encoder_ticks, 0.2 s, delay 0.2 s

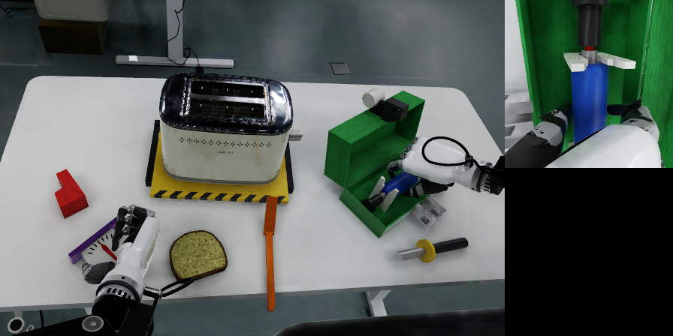R joints 48 -45 18 73 -128 -11 12, 473 -245 36, 18 16 -97, 82 51 24, 34, tips 23 127 185, 26 179 204, 3 129 154, -17 138 147, -37 148 142. L joints -7 57 -37 -125 -148 -38 0, 351 323 70, 59 62 -51, 72 -69 -1, 82, tips -39 81 194, -42 193 201, -4 124 152, 14 136 145, 32 148 139. Camera -3 196 690, 62 -16 -77, -11 -99 12
2590,1534,2254,2882,597,1919,2190,34,23,127,185,26,179,204,3,129,154,-17,138,147,-37,148,142,1969,2702,1629,623,365,1621,2051,82,-39,81,194,-42,193,201,-4,124,152,14,136,145,32,148,139

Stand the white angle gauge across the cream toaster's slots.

2582,1546,2249,2865,591,1906,2189,0,23,127,185,26,179,204,3,129,154,-17,138,147,-37,148,142,1969,2702,1629,623,365,1621,2051,85,-39,81,194,-41,193,201,-4,124,152,14,136,145,32,148,139
